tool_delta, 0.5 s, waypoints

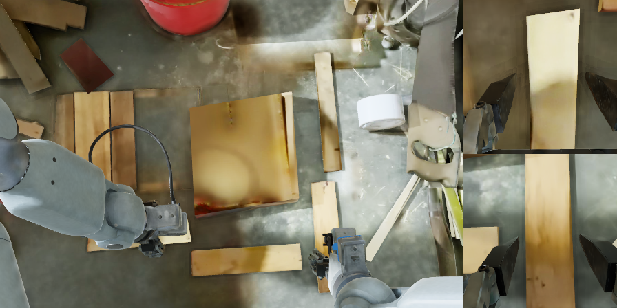R 200 1290 67, -3 94 35, 100 0 8, 59. L -143 1306 106, 14 99 1, 8 0 -100, 64. Camera 1330, 0 98 20, 100 0 0

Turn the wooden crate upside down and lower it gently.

R529497500507509462441 L509490477504504501436
